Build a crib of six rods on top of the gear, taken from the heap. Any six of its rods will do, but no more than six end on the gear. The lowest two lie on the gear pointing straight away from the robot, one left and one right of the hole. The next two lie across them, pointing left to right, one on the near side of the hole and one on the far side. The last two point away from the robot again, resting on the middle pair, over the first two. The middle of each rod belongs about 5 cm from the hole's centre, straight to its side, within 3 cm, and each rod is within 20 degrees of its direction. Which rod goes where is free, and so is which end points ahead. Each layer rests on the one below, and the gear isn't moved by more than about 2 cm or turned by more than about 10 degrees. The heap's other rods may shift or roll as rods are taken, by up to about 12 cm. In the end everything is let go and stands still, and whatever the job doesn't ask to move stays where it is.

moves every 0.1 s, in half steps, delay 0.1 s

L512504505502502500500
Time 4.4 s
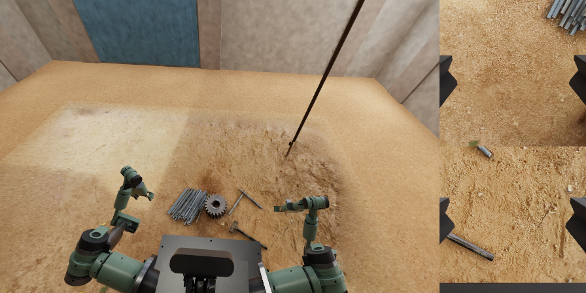C548 R609781371501596529600501494077e624764308 L383777389498600502600502492077e365755347

L531508508504506498500
L560516518510512495500
L584524526514518495500e505508490
L607534532521528492500e502512480
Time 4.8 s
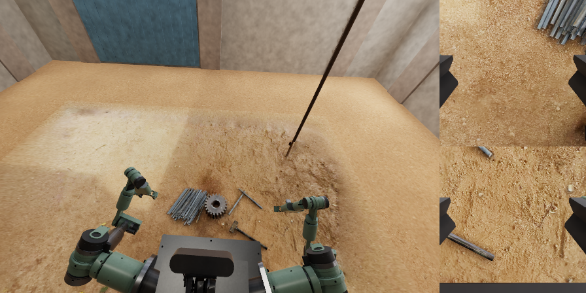C548 R609781371501596529600501494076e624764308 L392779393500600508599501487077e367756346

L619538537527536490500
L623538535527536490500
L621538535527534490500
L604532528521526490500
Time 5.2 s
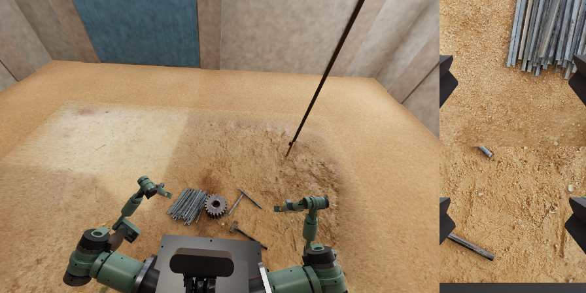C548 R609781371501596529600501494076e624764308 L419788403512595529592500461077e368759340

L586526520514518493500
L559516512508512495500
L537508505504506498500
L518502501
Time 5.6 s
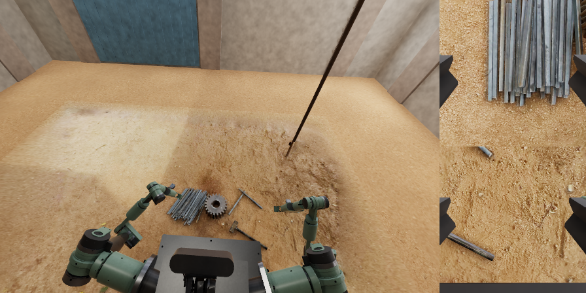C548 R609781371501596529600501494076e624764308 L430792407517592534589501454077e371762337

L510500497
L508498497
L508498497
L508498495
L506498496
L506496498
L508496497
L508498497
L508498495
L508498495
L508498497
L508498497
L516496499e499494508
L538492501504504498500e490482525
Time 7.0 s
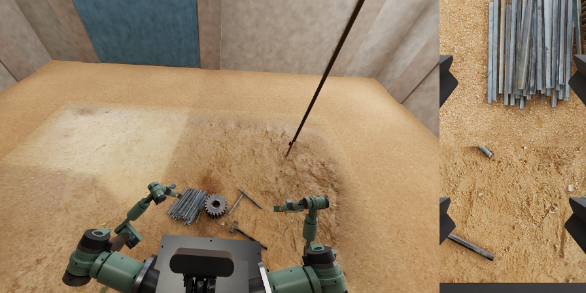C548 R609781371501596529600501494076e624764308 L431793407517592534589501454077e371761338

L562490499506508498500e479466544
L574500492504508498500e472452558
L567516481e467442563
L548534468498504502500e466438559
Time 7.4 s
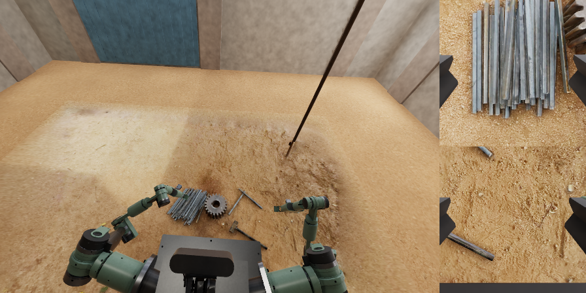C548 R609781371501596529600501494076e624764308 L444794405520591536588500452077e365753347

L527546464494500504500e470442552
L510544467492498505500e479452540
L502528476494500502500e486470523
L501510488e495488508
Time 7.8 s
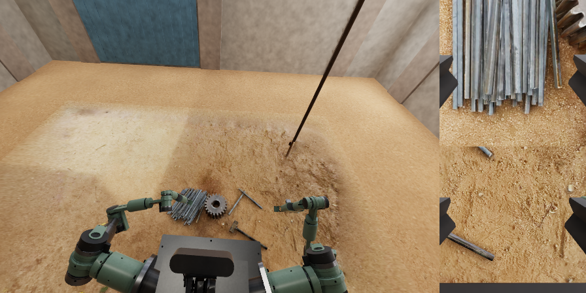C548 R609781371501596529600501494076e624764308 L447803399517593532588500453077e360744355

L504500494
L506498494
L506498494
L508498495
L506500496
L504500498
L504500496
L504498496
L504498496
L504500498
L504500498
L504500496
L504500496
L504498496
L504498496
L508512493498500500460
L511526491496500502460
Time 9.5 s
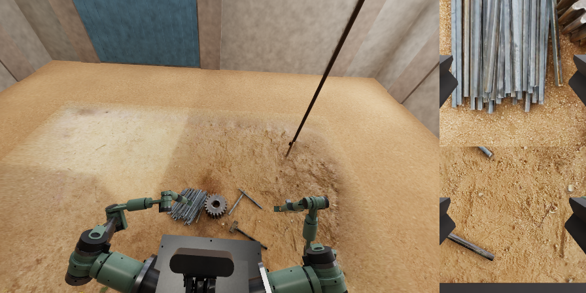C548 R609781371501596529600501494076e624764308 L447803399517593532588500453074e360743356

L523560484488502507460
L530586478483502509476
L536604471477502512500
L538616473473502514500
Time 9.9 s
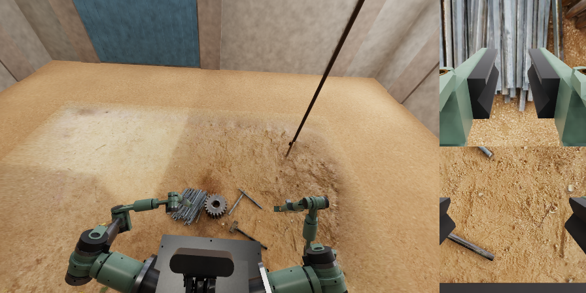C548 R609781371501596529600501494076e624764308 L451821396510597521588501453024e369746356

L529600480479502510500
L519578487486502505500
L509550491494500502500
L508528493
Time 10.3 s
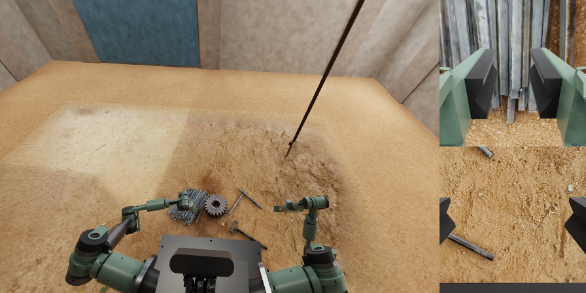C548 R609781371501596529600501494076e624764308 L454838393504599510588501452025e379748356

L506512496
L504502498
L504498498
L506498496
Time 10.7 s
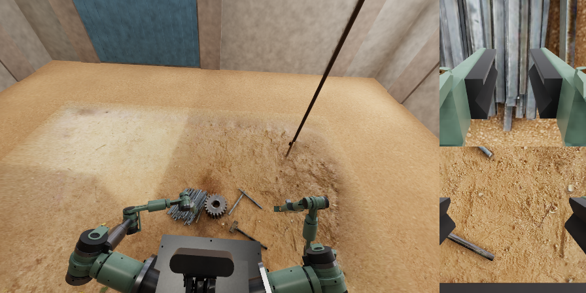C548 R609781371501596529600501494076e624764308 L455839394505599510588501453025e380749355

L504500496
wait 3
L502508500
L502516500
L502520498
L502520498
L502520498
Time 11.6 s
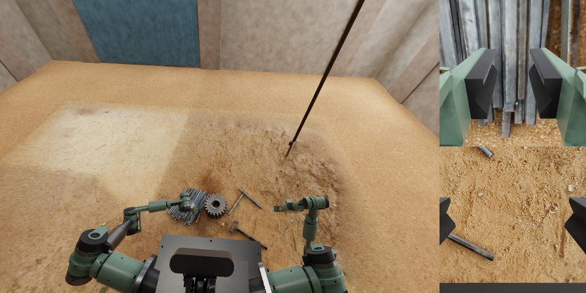C548 R609781371501596529600501494076e624764308 L456843394505599510588501453025e381749355

L502518500
L502508500
hold
hold
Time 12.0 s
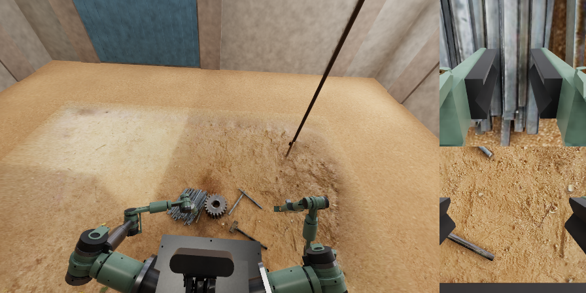C548 R609781371501596529600501494076e624764308 L456845394505599510588501452025e381750354

hold
L500500500500502500475
L500500498500502500475
L500500498500500500484
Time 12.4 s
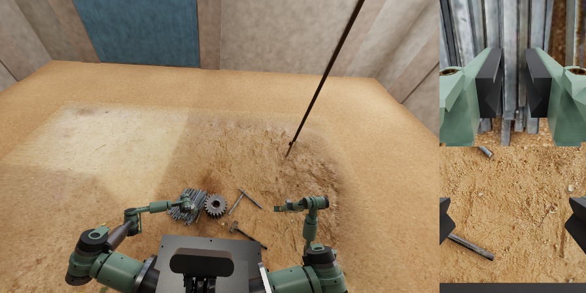C548 R609781371501596529600501494076e624764308 L456845394505599510588501452011e381750354

L500500500500500500490
L502500500500500500490
L500500500500500500490
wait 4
L502486500
L500474500
L510444497500496498490
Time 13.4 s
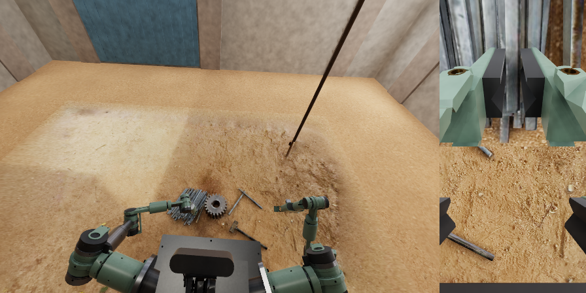C548 R609781371501596529600501494076e624764308 L456844393505599510587501451011e382750354

L522418496498490498490
L567424491500484496490
L605440486500478494490
L627464478497474492490
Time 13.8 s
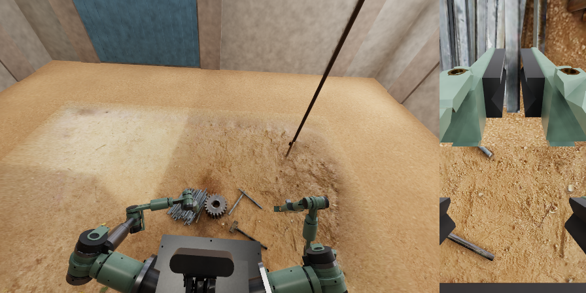C548 R609781371501596529600501494076e624764308 L468829390506599509593498463011e390747356

L631482478497470492490
L635494476499472492490
Re500500500 L579496486500486496490e564484499
L579498486500486496490
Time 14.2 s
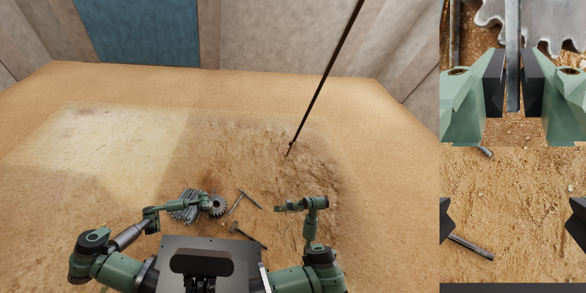C548 R609781371501596529600501494076e624764308 L490827386509599509598493480011e408746355

Re500500500 L556498492500488496490e544478505
L571498487500492496490
Re500500500 L544502495500492498490e540476503
L565502489500492498490
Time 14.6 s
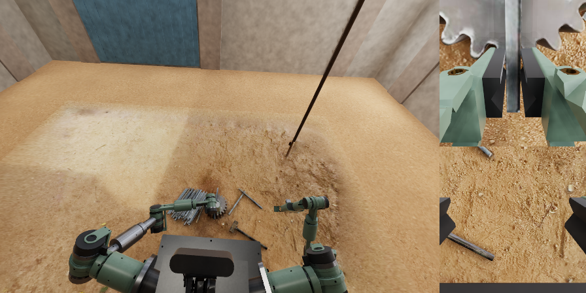C548 R609781371501596529600501494076e624764308 L505827383512599509599489488011e420742355

L558510492500492498490
L548516492
L521520492e522484500
L504518500e507484510
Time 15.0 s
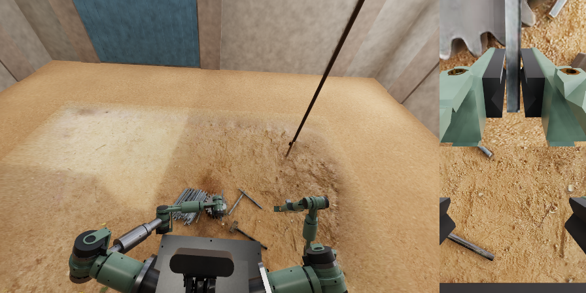C548 R609781371501596529600501494076e624764308 L512831383511599510599490493011e428739353

L500508502
hold
hold
hold
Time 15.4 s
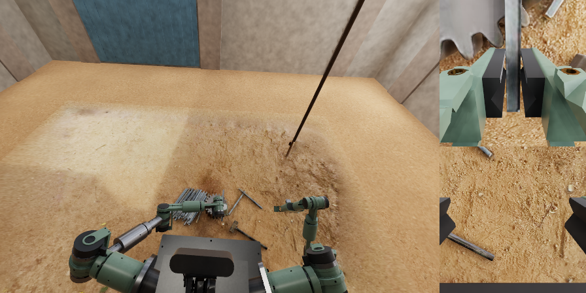C548 R609781371501596529600501494076e624764308 L513831383512599510599489493011e429737354

L500500500500498500514
L500500500500498500513
L500500500500500500512
L500500500500500500505e500492506
Le500492506
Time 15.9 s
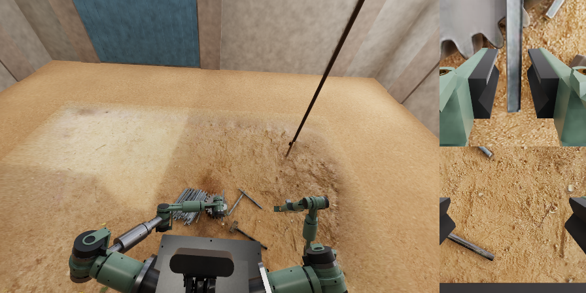C548 R609781371501596529600501494076e624764308 L512832383511599510599490493022e429737354

hold
hold
hold
L500484498
L500470500
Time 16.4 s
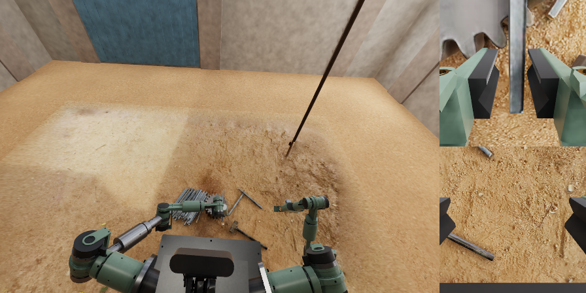C548 R609781371501596529600501494076e624764308 L512831383511599510599489493022e428736355

L465462493500506502500
L429458485500510502500
L390474482500516504500e389504547
L370490476502520506500e376506537
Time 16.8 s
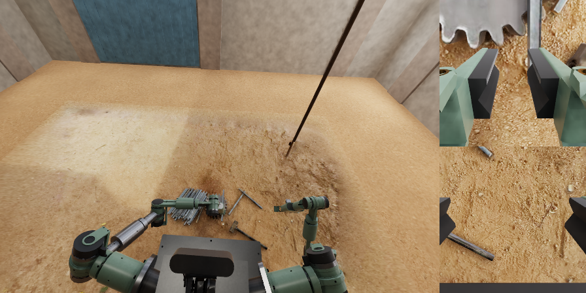C548 R609781371501596529600501494076e624764308 L504822381512599510599490487022e417736361

L360500475503524508500
L363502472501526508500
L363506472501526508500
L363510472502524506500
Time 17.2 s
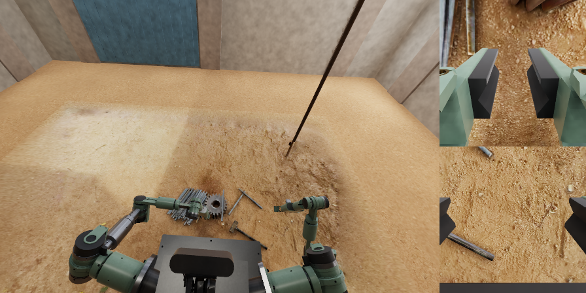C548 R609781371501596529600501494076e624764308 L476821375508599510595495469022e392737365

L370530474502522506500
L378550477502520506500
L427568486500514504500
L471580494500508502500
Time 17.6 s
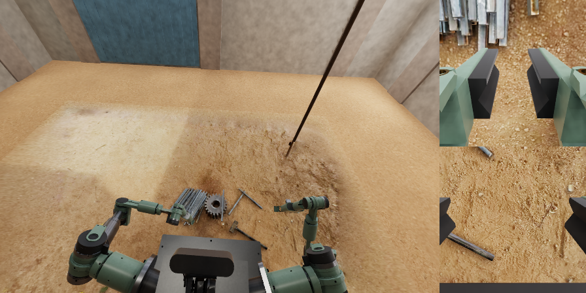C548 R609781371501596529600501494076e624764308 L449831370505599510588500453022e370739362

L496558496e500526476
L498534496
L500514498
hold
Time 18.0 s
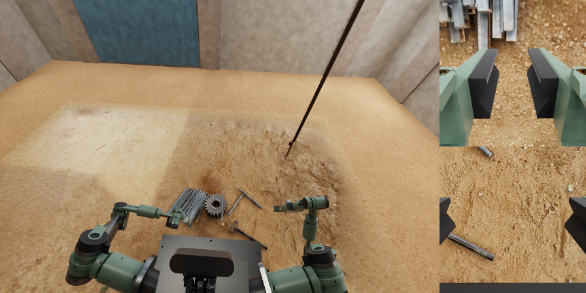C548 R609781371501596529600501494076e624764308 L449840370505599510588500452022e368743359

hold
hold
L498510502
L498520502
L498532502
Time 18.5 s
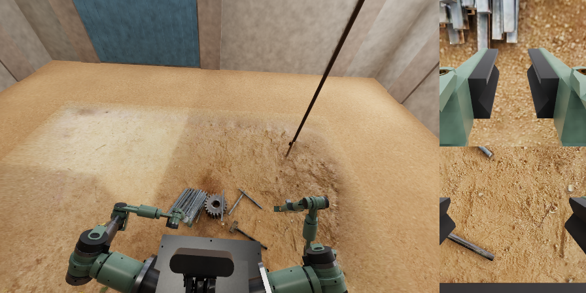C548 R609781371501596529600501494076e624764308 L449841370506599510588500452022e368743358

L500538500
L507526512
L514514525
L519506533
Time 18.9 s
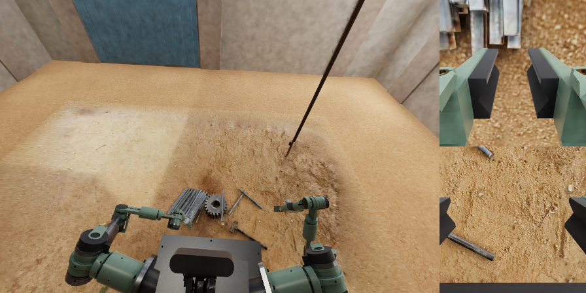C548 R609781371501596529600501494076e624764308 L449848371505599510588500452022e370745357

L521500535
L516498527
L512500521
L507500512
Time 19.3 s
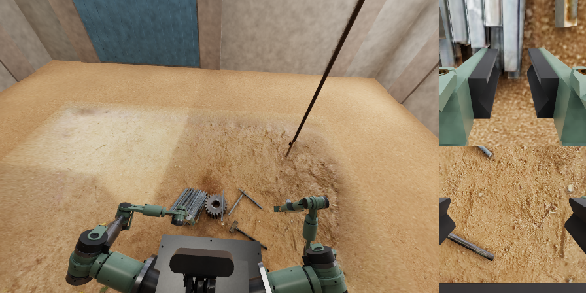C548 R609781371501596529600501494076e624764308 L452849377505599509588500452022e374744359

L504498504
hold
hold
hold
L498500500500500500478
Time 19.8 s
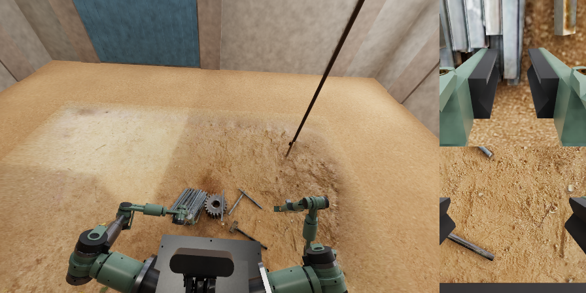C548 R609781371501596529600501494076e624764308 L453848377505599509588500452022e374744359

L500500500500500500478
L500500500500500500486
L500500500500500500490
L500500500500500500490
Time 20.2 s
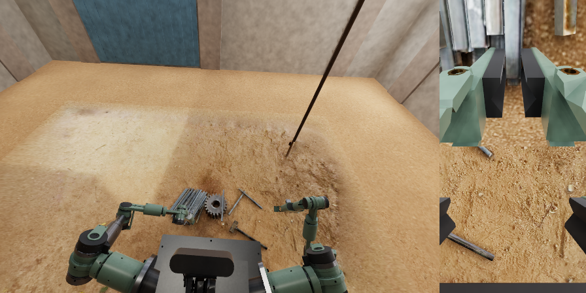C548 R609781371501596529600501494076e624764308 L453848377505599510588500452011e374743359

L500500500500500500490
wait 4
L500488500
L500478500
L504450500500496500490
L504426502500492500490
L538416503500480500490
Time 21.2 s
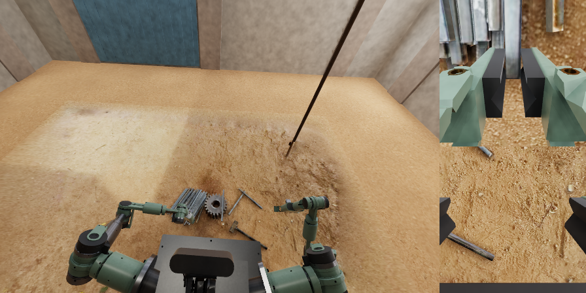C548 R609781371501596529600501494076e624764308 L454839377505599509589500454011e377741361

L570418503500466500490
L604448500500462500490
L620478497500460500490
L612496493500468500490
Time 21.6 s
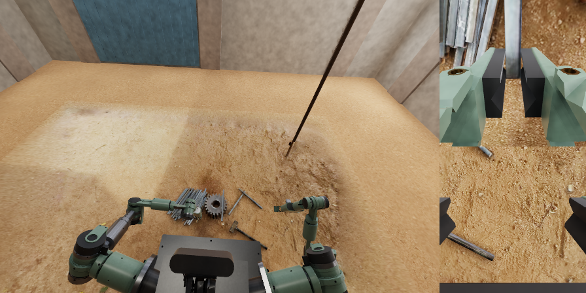C548 R609781371501596529600501494076e624764308 L472828377501599510598501482011e392739363

L600502494500476500490
L564512497500486500490
L536518497
L512520499
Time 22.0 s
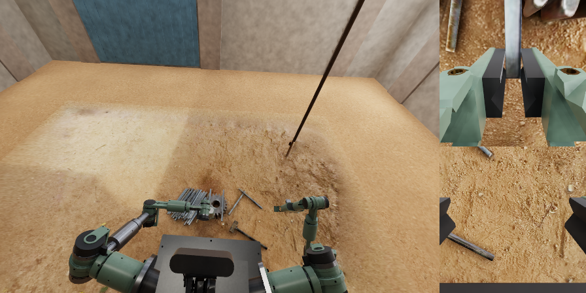C548 R609781371501596529600501494076e624764308 L486830377501600510600500493011e409740361

L502518500
L500510500
hold
hold
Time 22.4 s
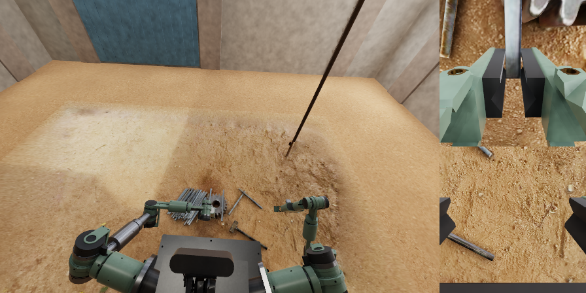C548 R609781371501596529600501494076e624764308 L487831378501599511600500493011e410740360

hold
L500500500500500500515
L500500500500500500515
L500500500500500500514
L500500500500500500506
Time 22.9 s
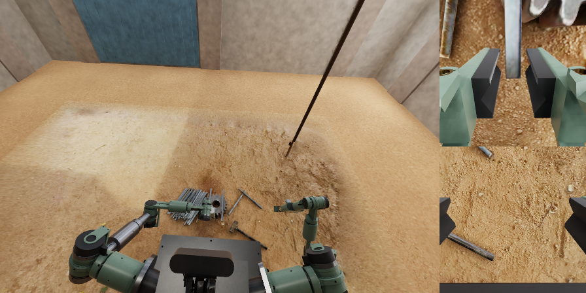C548 R609781371501596529600501494076e624764308 L487831378501599511600500493024e410740360

hold
hold
L500486500
L500470500
L464462503500506500500
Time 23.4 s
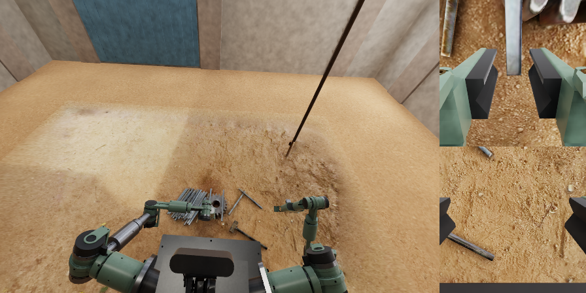C548 R609781371501596529600501494076e624764308 L487830377500599510600500493024e406739361

L430458507502512498500
L391474514502520500500
L371488514500526500500
L361500515500528502500
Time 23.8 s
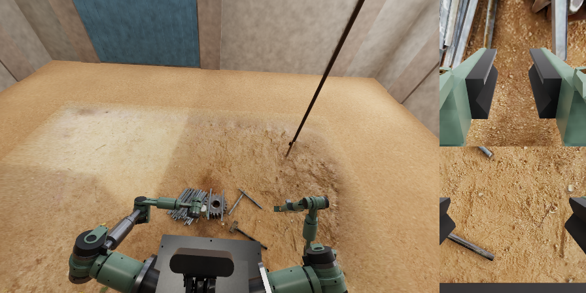C548 R609781371501596529600501494076e624764308 L471822379503599512598499480024e392738365

L361506515500530502500
L369526514500528500500
L375544514500524500500
L414560507498516502500
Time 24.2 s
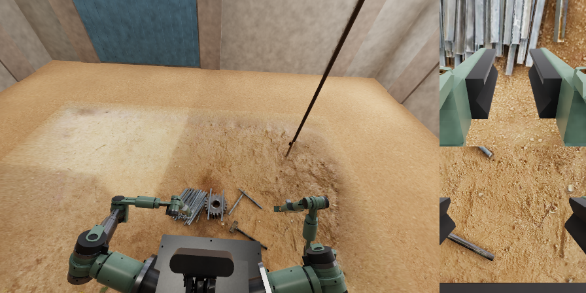C548 R609781371501596529600501494076e624764308 L444826382505599511591500458024e365735364

L456568501498508502500
L486550499
L494530498
L500514498
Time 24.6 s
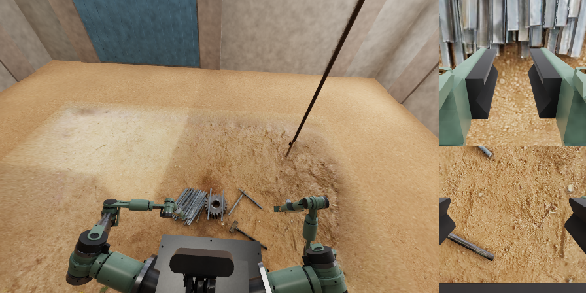C548 R609781371501596529600501494076e624764308 L435837383505599510588501453024e357736360

L500504498
hold
hold
L500512500
L498524500
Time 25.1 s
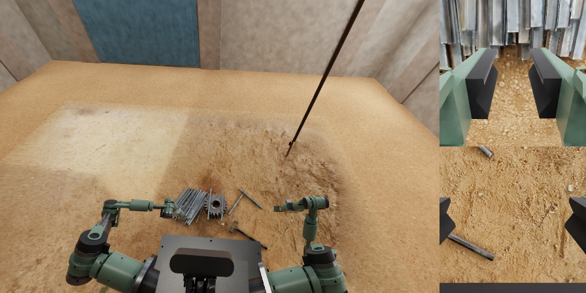C548 R609781371501596529600501494076e624764308 L435838383505599510588500453024e357737360

L500532502
L502536504
L511522517
L518508531
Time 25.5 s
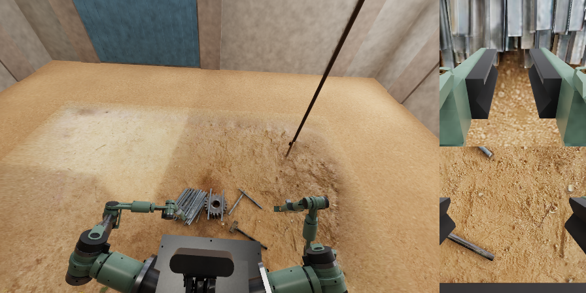C548 R609781371501596529600501494076e624764308 L435845384504599510588501453024e360739359

L521500537
L521498537
L516498529
L514498523
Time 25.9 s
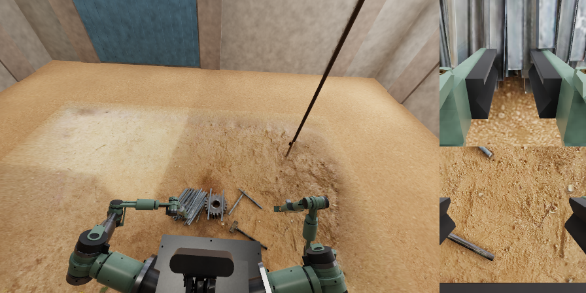C548 R609781371501596529600501494076e624764308 L438846390504600509588501453024e364739361

L507500512
L502500504
hold
hold
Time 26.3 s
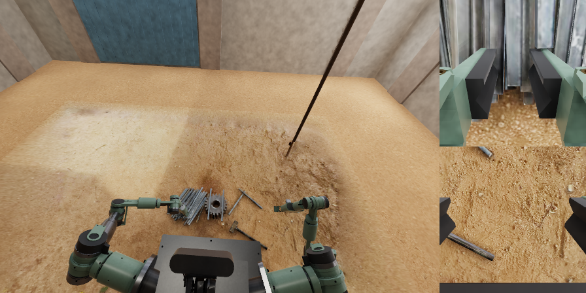C548 R609781371501596529600501494076e624764308 L439846392504600509588501453024e365738362

L502500500500500498476
L500500500500500500476
L500500500500500500485
L500498500500500500490
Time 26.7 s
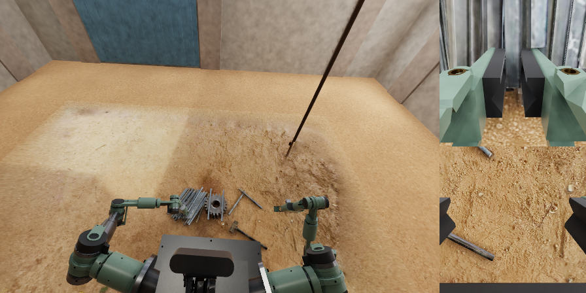C548 R609781371501596529600501494076e624764308 L440846392505599509588500453011e365738362

L500500500500500500490
L500500500500500500490
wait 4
L500488500
L500474500
L506442506
L513416511
